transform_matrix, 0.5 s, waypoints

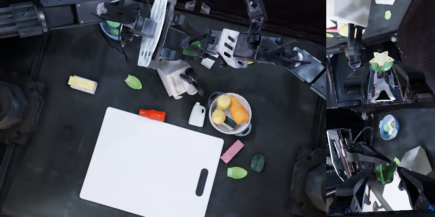R 228 -8 229, 12 81 -57, 16 -58 -80, 55. L 228 -8 228, 8 -79 -61, 98 -3 18, 38. Camera 8 7 804, 12 3 -99, 24 -97 1
right matrix: 0.980 0.164 0.116 0.228 0.001 -0.580 0.814 -0.008 0.200 -0.798 -0.569 0.229; gripper: 0.055
left matrix: 0.159 0.984 0.084 0.228 0.611 -0.031 -0.791 -0.008 -0.776 0.177 -0.606 0.228; gripper: 0.038

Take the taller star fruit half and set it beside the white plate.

right matrix: 0.980 0.167 0.113 0.227 0.006 -0.582 0.813 -0.006 0.201 -0.796 -0.571 0.227; gripper: 0.052
left matrix: 0.158 0.984 0.084 0.228 0.611 -0.031 -0.791 -0.008 -0.776 0.176 -0.606 0.228; gripper: 0.025
